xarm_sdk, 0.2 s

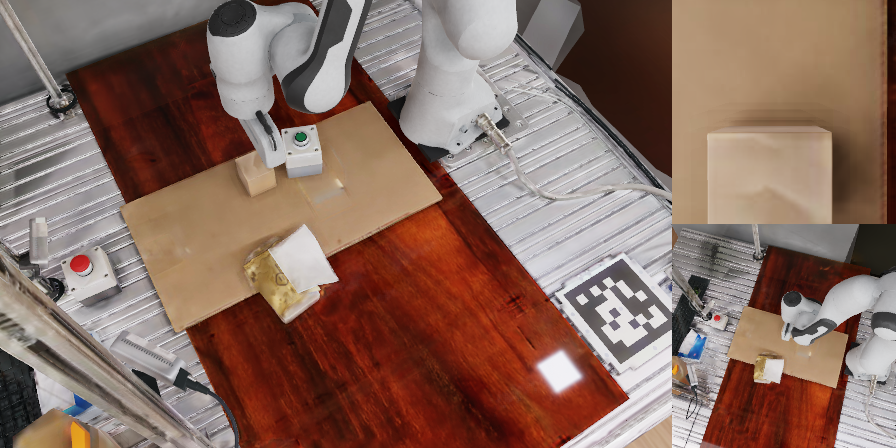R 378 -54 139, -1 -1 -100, -1 -100 1, 77. Camera 568 565 975, -24 -41 -88, -87 49 2
arm.set_servo_cartesian([378.3, -53.8, 138.9, 179.5, 0.6, -0.5])
arm.set_gripper_position(843)

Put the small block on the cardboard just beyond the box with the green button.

arm.set_servo_cartesian([353.5, -49.3, 173.0, 179.9, 0.2, -0.1])
arm.set_gripper_position(845)
